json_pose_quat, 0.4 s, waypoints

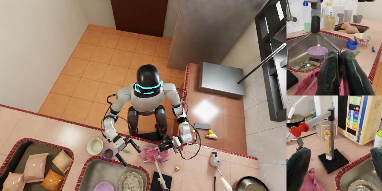R 341 -119 344, 80 59 -10, 59 -80 -2, 73. L 310 46 244, 27 -96 1, -96 -27 4, 3. Camera 371 -66 1127, -43 5 -90, 12 99 0
{"right": {"position": [0.341, -0.119, 0.344], "rotation": [0.215, -0.706, -0.227, -0.635], "gripper": 0.073}, "left": {"position": [0.310, 0.046, 0.244], "rotation": [0.442, 0.568, -0.413, 0.558], "gripper": 0.003}}

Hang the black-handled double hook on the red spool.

{"left": {"position": [0.308, 0.040, 0.248], "rotation": [0.449, 0.551, -0.423, 0.562], "gripper": 0.000}}
